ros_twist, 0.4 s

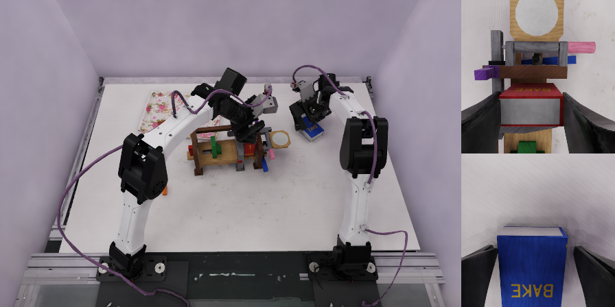R 528 -268 26, 42 28 -86, 57 -82 1, 80. L 378 -51 166, 10 -70 -71, -99 -15 1, 62. Camera -189 24 952, 53 -1 -85, 0 -100 0

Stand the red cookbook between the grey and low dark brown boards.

right_twist: {linear: {x: -0.002, y: 0.000, z: 0.000}, angular: {x: 0.00, y: 0.00, z: 0.00}}
right_gripper: {position: 0.080}
left_twist: {linear: {x: 0.004, y: 0.004, z: -0.026}, angular: {x: 0.01, y: 0.02, z: 0.02}}
left_gripper: {position: 0.020}
